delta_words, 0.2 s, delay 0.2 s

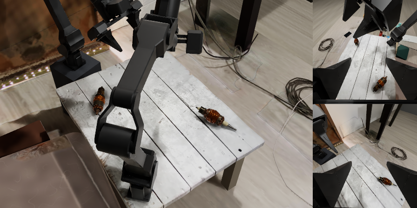R 38 617 806, 17 65 74, 98 -6 -17, 86. L -83 632 837, 56 69 -46, -64 2 -76, 86. Camera 896, -1 74 68, 100 1 0

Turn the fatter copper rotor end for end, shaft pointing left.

R right 58 down 65 near 1 tipnear 20 ccw 14 tipright 15 L left 30 down 66 near 20 tipaway 14 cw 13 tipleft 6
